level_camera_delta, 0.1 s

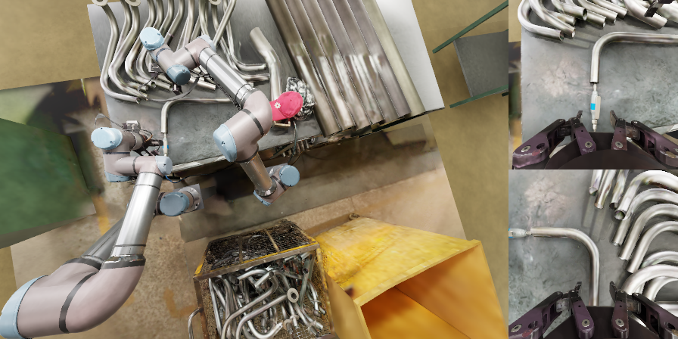R -319 855 522, 0 100 0, -4 0 100, 59. L -449 855 201, 0 98 18, 100 -1 5, 60. Camera 992, 11 99 8, 99 -11 0

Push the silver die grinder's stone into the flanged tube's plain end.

done
